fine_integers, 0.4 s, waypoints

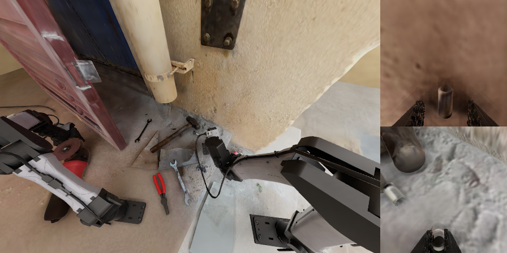R 352 -42 318, 82 25 -52, 29 -96 1, 12. L 283 724 311, 12 9 -99, 64 -77 1, 37. Camera 55 1 849, 58 10 -81, 10 -99 -5
35244,-4208,31788,-25920,-3948,-14659,1185,28336,72378,31085,-29070,-10496,-2215,3688

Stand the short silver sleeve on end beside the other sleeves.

35208,-4222,31513,-25942,-3972,-14636,1014,28543,72666,30087,-29115,-10488,-2204,3435
